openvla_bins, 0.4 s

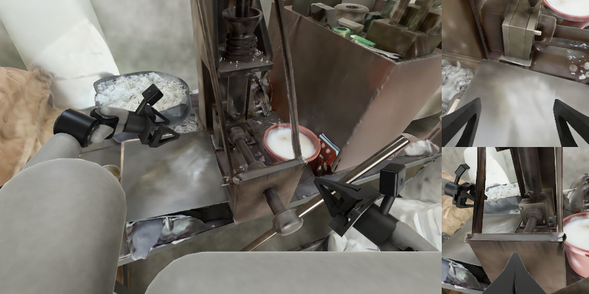R 202 73 445, -59 -54 61, 79 -23 57, 0. L -146 -53 637, 72 9 69, 51 61 -61, 72. Base. Camera 640, -1 -70 -72

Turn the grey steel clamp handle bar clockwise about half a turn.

128 128 127 128 128 128 0 118 127 118 127 122 125 205 128 128 128
